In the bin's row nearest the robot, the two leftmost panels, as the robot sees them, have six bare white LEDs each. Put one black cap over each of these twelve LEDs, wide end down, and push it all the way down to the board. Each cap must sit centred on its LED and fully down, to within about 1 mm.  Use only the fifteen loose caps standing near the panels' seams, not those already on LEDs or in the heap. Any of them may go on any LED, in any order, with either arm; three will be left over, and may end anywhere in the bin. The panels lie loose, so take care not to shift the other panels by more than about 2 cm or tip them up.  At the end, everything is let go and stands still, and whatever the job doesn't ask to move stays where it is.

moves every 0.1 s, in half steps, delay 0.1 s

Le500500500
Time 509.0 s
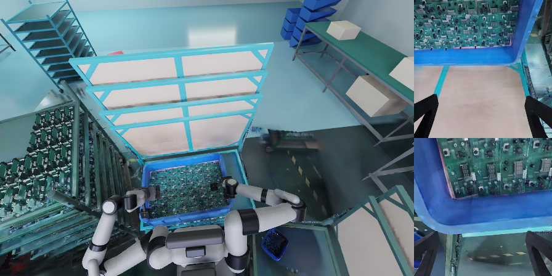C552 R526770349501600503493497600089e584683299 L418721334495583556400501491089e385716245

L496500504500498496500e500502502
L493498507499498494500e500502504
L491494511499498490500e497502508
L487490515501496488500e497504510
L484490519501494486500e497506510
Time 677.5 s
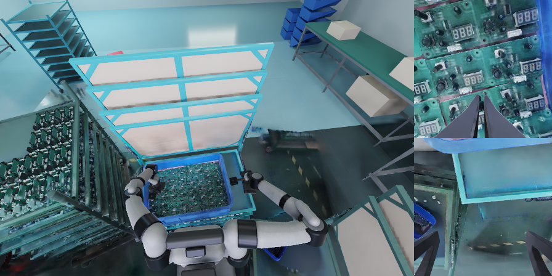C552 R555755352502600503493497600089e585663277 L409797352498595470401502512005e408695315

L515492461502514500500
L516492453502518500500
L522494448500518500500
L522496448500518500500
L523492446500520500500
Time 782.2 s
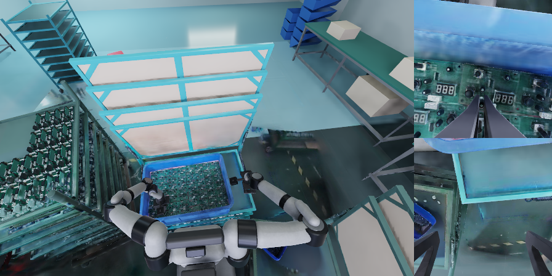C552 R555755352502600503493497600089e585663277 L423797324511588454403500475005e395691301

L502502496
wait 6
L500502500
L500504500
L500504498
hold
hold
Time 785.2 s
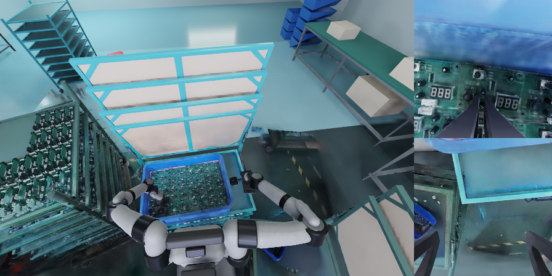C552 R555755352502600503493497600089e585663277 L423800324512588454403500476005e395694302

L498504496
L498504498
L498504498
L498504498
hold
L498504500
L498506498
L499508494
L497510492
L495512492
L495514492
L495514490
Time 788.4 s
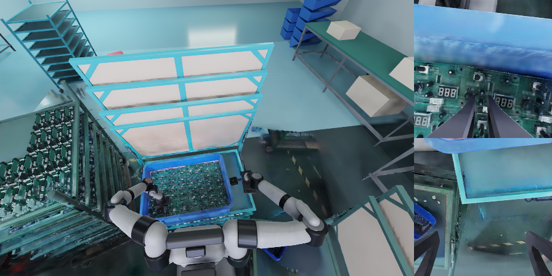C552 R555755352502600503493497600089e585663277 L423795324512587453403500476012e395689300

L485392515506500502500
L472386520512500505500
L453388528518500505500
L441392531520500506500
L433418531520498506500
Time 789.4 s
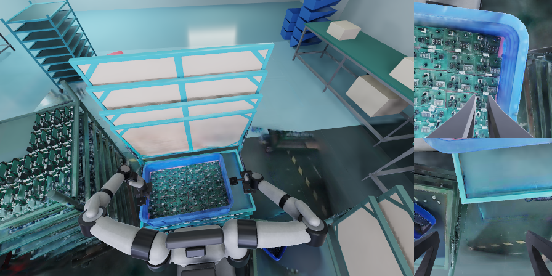C552 R555755352502600503493497600089e585663277 L402759334505596474403499477012e392667284

L469504509508500501500
L467500513508498501500
L474502504504498498500
L480504504506498499500
L482504504506500501500
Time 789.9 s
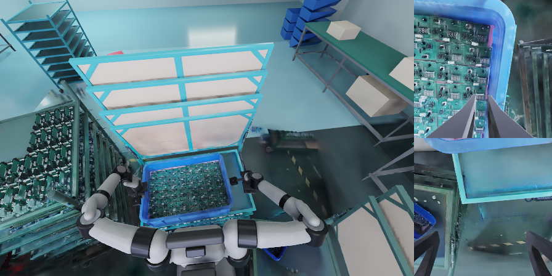C552 R555755352502600503493497600089e585663277 L395759337505598479403500477012e390668283

L484502505506498501500
L489502507506498501500
L490502505
L490502505506500501500
L492502505
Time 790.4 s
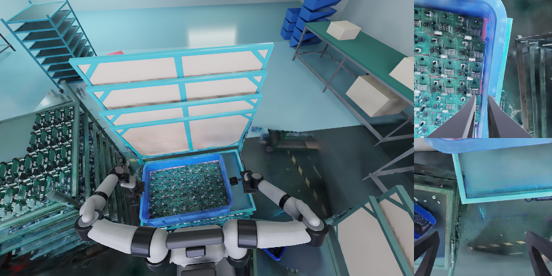C552 R555755352502600503493497600089e585663277 L391759338503598483403499477012e389668282

L492502505506498499500
L494502505
L496502504
hold
hold
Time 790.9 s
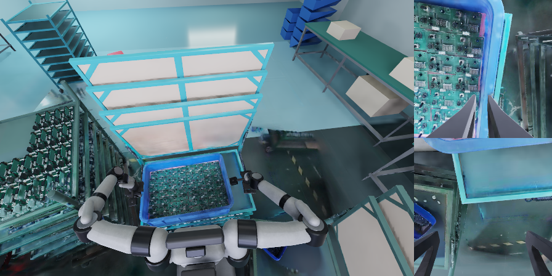C552 R555755352502600503493497600089e585663277 L390759338503599485403500476012e389668281

hold
hold
hold
hold
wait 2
L500500500500500500540
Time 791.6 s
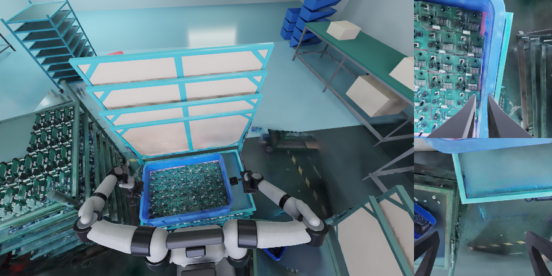C552 R555755352502600503493497600089e585663277 L390759339504599486403500476012e389669281

L500500500500500500540
L500500500500500500540
L500500500500500500540
L500500500500500500534
L500500500500500500519
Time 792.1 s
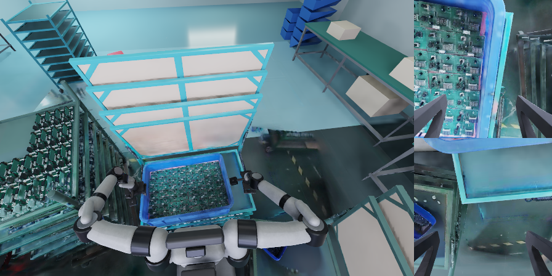C552 R555755352502600503493497600089e585663277 L390759339504599486403500476078e389669281

L500500500500500500506
hold
hold
hold
hold
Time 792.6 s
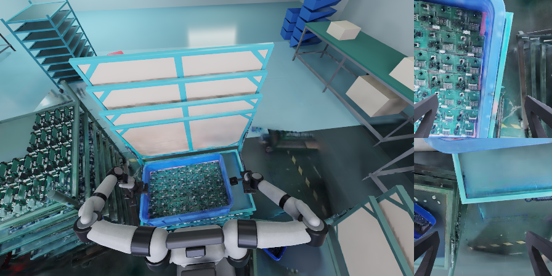C552 R555755352502600503493497600089e585663277 L390759339504599486403500476089e389669281

hold
hold
hold
hold
hold
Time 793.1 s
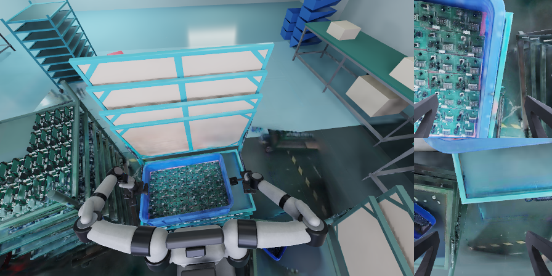C552 R555755352502600503493497600089e585663277 L390759339504599486403500476089e389669281

hold
hold
hold
hold
hold
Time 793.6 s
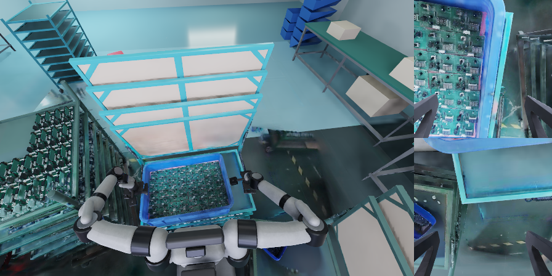C552 R555755352502600503493497600089e585663277 L390759339504599486403500476089e389669281

done
